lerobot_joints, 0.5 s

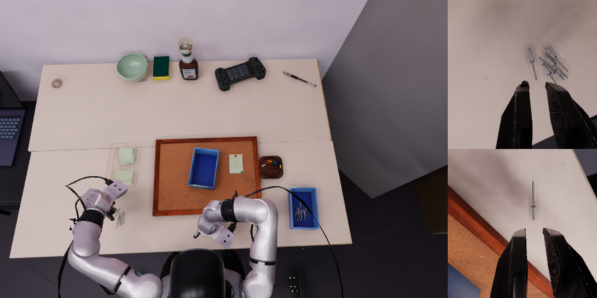R joints -115 -29 107 -13 -27 -44 41, 184 -8 60, 1 0 -100, -81 59 -1, 15. L joints -95 79 -114 18 -56 44 -49, 255 328 61, -1 0 -100, -63 -77 0, 14. Camera 67 -46 1130, 35 -2 -94, -3 -100 1
{"right_j1.pos": -115.1, "right_j2.pos": -29.0, "right_j3.pos": 107.5, "right_j4.pos": -13.0, "right_j5.pos": -27.2, "right_j6.pos": -43.8, "right_j7.pos": 41.5, "right_grip.pos": 18, "left_j1.pos": -95.5, "left_j2.pos": 79.1, "left_j3.pos": -113.8, "left_j4.pos": 17.7, "left_j5.pos": -56.2, "left_j6.pos": 44.4, "left_j7.pos": -49.1, "left_grip.pos": 17}

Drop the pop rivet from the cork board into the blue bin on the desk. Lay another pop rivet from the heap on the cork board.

{"right_j1.pos": -106.0, "right_j2.pos": -20.9, "right_j3.pos": 109.8, "right_j4.pos": -5.0, "right_j5.pos": -37.5, "right_j6.pos": -42.3, "right_j7.pos": 38.1, "right_grip.pos": 19, "left_j1.pos": -83.7, "left_j2.pos": 66.9, "left_j3.pos": -108.0, "left_j4.pos": 34.2, "left_j5.pos": -70.8, "left_j6.pos": 49.1, "left_j7.pos": -39.4, "left_grip.pos": 16}
